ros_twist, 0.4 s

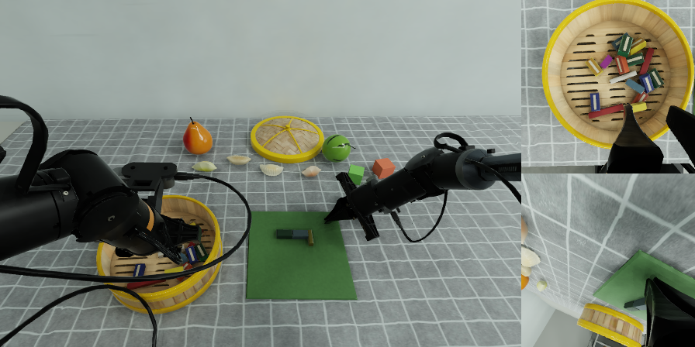R 381 -130 19, 10 60 -79, -89 -30 -34, 0. L 257 180 116, 33 1 -94, -1 -100 -1, 41. Camera 4 27 507, 73 -1 -68, -1 -100 0

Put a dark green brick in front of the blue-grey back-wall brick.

right_twist: {linear: {x: 0.000, y: 0.000, z: 0.000}, angular: {x: 0.00, y: 0.00, z: 0.00}}
right_gripper: {position: 0.000}
left_twist: {linear: {x: 0.085, y: 0.021, z: 0.004}, angular: {x: -0.01, y: -0.07, z: -0.28}}
left_gripper: {position: 0.027}
